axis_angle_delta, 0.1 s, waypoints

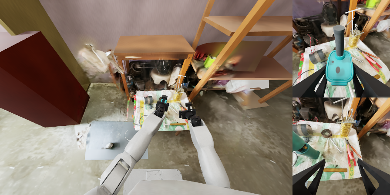R 591 -287 241, 79 -6 -62, 3 -99 13, 89. L 664 -98 271, 83 -31 -47, -35 -94 0, 53. Base. Camera 161 62 968, 63 0 -78, 0 -100 0

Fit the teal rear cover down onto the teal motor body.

right position: 0.0 0.0 0.1; rotation: -0.08 0.84 -0.54 0.1
left position: 0.0 0.1 -1.4; rotation: -0.81 -0.27 -0.52 0.3; gripper: 4.5
base: -0.1 0.0 0.0
